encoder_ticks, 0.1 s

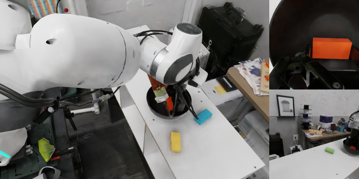R joints -53 51 54 -106 -54 128 33, 625 -46 325, 0 0 -100, 10 100 0, 74. Camera 339 -445 974, 20 61 -77, 95 -31 0
1446,2624,2660,837,1435,3504,2422,74

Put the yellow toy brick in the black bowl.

1434,2607,2678,830,1449,3493,2417,74
